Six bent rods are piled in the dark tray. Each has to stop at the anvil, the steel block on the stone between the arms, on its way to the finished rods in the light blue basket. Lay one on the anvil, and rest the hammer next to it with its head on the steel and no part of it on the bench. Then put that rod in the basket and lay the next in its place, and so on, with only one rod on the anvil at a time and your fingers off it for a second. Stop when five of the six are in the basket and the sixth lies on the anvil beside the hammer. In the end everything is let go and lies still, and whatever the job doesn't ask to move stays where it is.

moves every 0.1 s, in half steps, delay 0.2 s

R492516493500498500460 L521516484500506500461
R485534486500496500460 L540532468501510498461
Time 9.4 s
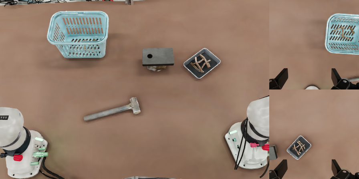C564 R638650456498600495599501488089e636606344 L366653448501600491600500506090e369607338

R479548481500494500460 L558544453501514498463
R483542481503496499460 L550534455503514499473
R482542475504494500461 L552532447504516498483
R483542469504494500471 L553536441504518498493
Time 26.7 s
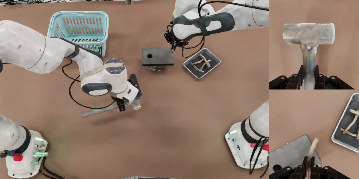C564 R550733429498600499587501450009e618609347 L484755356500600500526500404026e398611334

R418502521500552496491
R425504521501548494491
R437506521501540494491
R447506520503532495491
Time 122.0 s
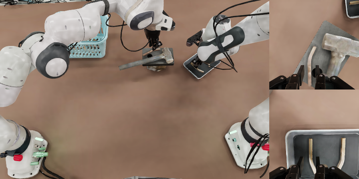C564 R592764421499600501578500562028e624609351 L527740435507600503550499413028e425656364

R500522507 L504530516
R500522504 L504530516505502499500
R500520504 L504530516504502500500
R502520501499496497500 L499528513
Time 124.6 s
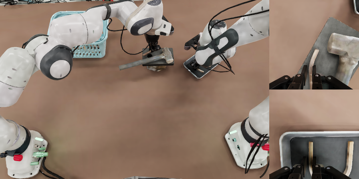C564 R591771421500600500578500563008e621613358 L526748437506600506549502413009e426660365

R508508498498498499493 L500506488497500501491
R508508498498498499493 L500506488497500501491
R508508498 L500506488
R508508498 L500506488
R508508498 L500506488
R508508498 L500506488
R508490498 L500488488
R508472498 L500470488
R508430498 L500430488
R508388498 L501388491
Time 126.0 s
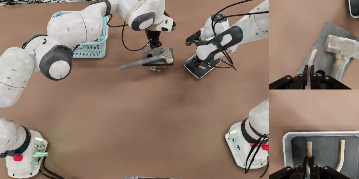C564 R592762423501600500578499563008e623610352 L527739437505600506549502413009e426659364

R501482482 L496478491
R503488488 L496478491
R501492494 L495480492
R500494500 L496486495
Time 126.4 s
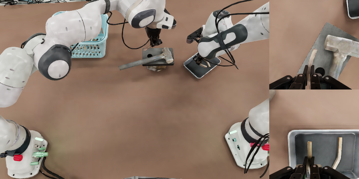C564 R592757421501600499577500563008e625608347 L527736437505600506549502413009e426657363

L495494497
L495502497
L497506498
L498504499
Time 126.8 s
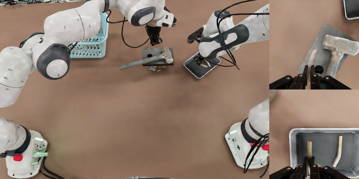C564 R593756420500600499577500564008e626607345 L527734436506600505549501413009e426656363

hold
hold
hold
hold
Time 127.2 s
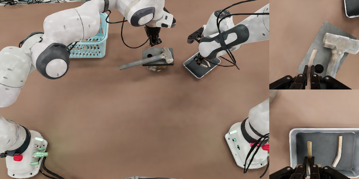C564 R593756420500600499577500564008e626607345 L526734436505600504549501413009e425655363

hold
hold
hold
hold
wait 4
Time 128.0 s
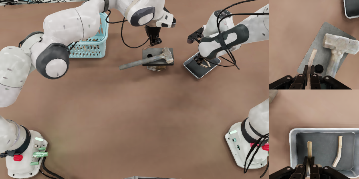C564 R593756421500600500577500564008e626607345 L526734436506600504549501413009e425655363

hold
R486482504500496500493 L492494502
R474462505500492500493 L482488503
R459444506500484500493 L454478510500504500491
R452430507500476500493 L431468515500508500491
R449426504500472500493 L413464514497510501491
R452428502500470500493 L402462512497512501491
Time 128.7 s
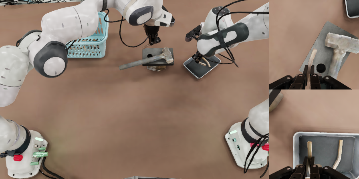C564 R589752422500600499574500567008e625607344 L524733438506600505548501412009e423652364

R453432500501470498493 L398464507499514502491
R456438500500470500493 L400468504499514502491
R455444501500470500493 L401470502499514502491
R454450503500470500493 L403472503499516502491
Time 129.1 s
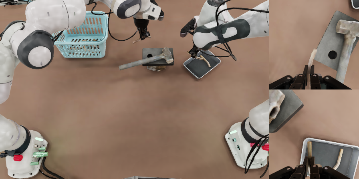C564 R581741424501600499562500578008e626605340 L509727443507600504542500409009e413641365

R454454503500470500493 L404472506501516503491
R451460504500470500493 L404474506502516501491
R450464505500470500493 L405476507500516500491
R450466505500470500493 L405476507500518500491
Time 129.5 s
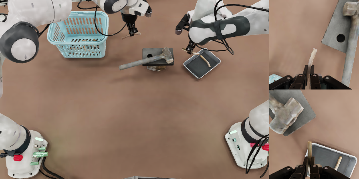C564 R575735425501600499551500586008e625605338 L497724445507600503536500407009e405633364

R447474508500470500493 L404480509500518500491
R443482510500470500493 L405484511500518500491
R440488511501470498493 L408486511500518500491
R439496513499468497493 L408490511500518500491
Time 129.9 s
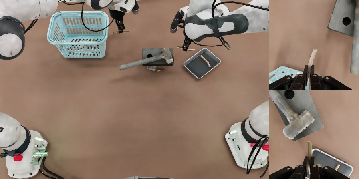C564 R567730425500600500538500593008e624605338 L482721448507600502528500404009e397627362

R440502516499468497493 L409492513500518500491
R440506518499468497493 L411492513500516500491
R440508523500468496493 L410494514501516498491
R440508523500468496493 L410494514501516498491
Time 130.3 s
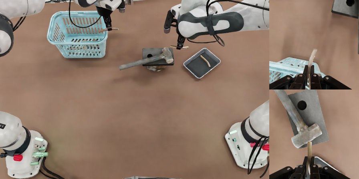C564 R558727426499600500523500597008e622606340 L468720451506600501520500402009e390622360

R438510522502468497493 L412494515501516498491
R430510524502466497493 L415502515501516498491
R426510524502464497493 L416510516501516498491
R434510521500470496493 L433514511501514498491
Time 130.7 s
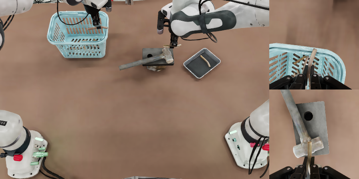C564 R549727428499600500508500600008e619608345 L453721454507600501512500401009e384619358

R427512525500468496493 L449528512501512498491
R419516527502464497493 L460538513503510499491
R432516525502470497493 L475532511503508499491
R437526523502474497493 L487550511503508499491
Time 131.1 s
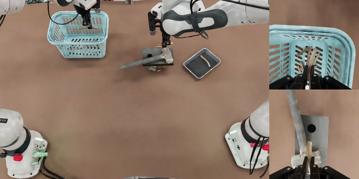C564 R538728430499600500489500599008e614612351 L441725457508600501505500400009e380618357

R445532523502476497493 L495568513503508499491
R452532523502480497493 L498574515503506499491
R462532522502482497493 L500586516
R470532519504486498493 L499592518
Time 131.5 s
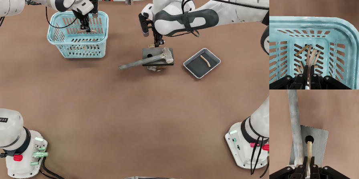C564 R530730431499600500479500598008e611615356 L439731456509600501503501400009e379619358

R475532518504486498493 L499596518
R482544515504490498493 L501596517
R485554514505492499493 L503588518
R486558512505494499493 L504576516
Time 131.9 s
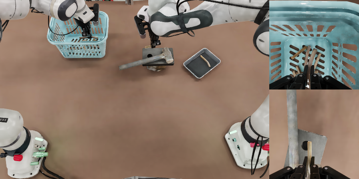C564 R526734433499600499472501596008e608618360 L438746456510599501502501400009e379623364

R486556512506496501493 L503564518
R488548512506496501493 L503552518504500505491
R490534513507496500493 L503534518503500506491
R491530511507496500493 L503528518503500506491
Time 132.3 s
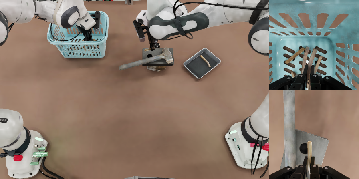C564 R525741433499600498471501596008e607621363 L439757456511599501501501400009e380627368

R491528511507498500493 L505524519503500506491
R491530511507498500493 L504524521504498505491
R491530511507498500493 L504526521504498505491
R495530509507498500493 L501526517501498505491
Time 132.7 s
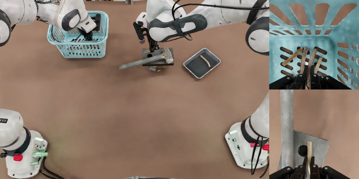C564 R525744433500600498470502596008e606622364 L439760456510599500500501400009e380629369

R499530506505498499493 L500526512500498507491
R500526504 L500522512500498507491
R500522504505500499493 L501516514500498507491
R500518507505500499493 L503512515501498505491
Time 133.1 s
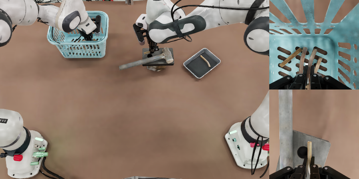C564 R525746433500600498470502595008e605623365 L438762455510599500500500400009e380630370

R499514509507500500493 L501508517501498505491
R499512509507500500493 L501508517501498505491
R499512509507500500493 L501508517501498505491
R499512509507500500493 L501508517501498505491
R499512506505500499493 L503506515
